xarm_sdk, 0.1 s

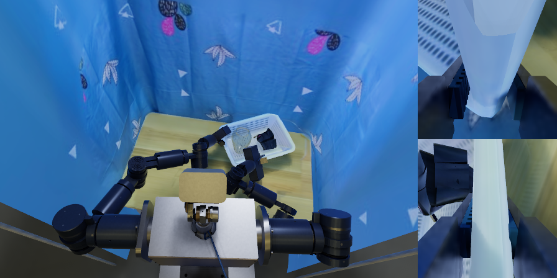R 455 -280 101, 58 -52 -62, -80 -26 -54, 16. L 593 -74 105, 65 -37 -67, -23 74 -64, 21. Camera -171 -23 1284, 53 2 -85, 3 -100 -1
right.set_servo_cartesian([454.7, -280.0, 100.6, -139.3, -34.7, -98.3])
right.set_gripper_position(149)
left.set_servo_cartesian([593.4, -73.7, 104.9, -136.3, 23.1, -142.3])
left.set_gripper_position(198)

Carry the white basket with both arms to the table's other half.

right.set_servo_cartesian([454.4, -280.0, 100.9, -139.3, -34.7, -98.4])
right.set_gripper_position(0)
left.set_servo_cartesian([593.4, -73.7, 105.1, -136.3, 23.1, -142.3])
left.set_gripper_position(0)
